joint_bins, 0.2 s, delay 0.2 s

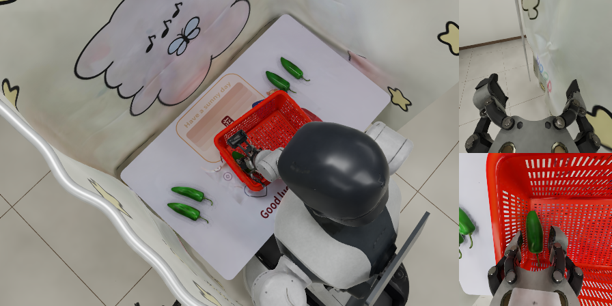R joints -86 -78 51 -117 -96 52 78, 341 -83 68, 51 -1 -86, -18 -98 -9, 54. L joints -18 60 24 -124 28 -46 1, 253 440 342, 88 -39 -27, -40 -92 1, 121. Camera 133 265 1608, 16 -20 -97, -78 -62 0

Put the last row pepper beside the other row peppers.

118 120 138 133 131 117 115 112 128 128 128 128 128 128 128 255
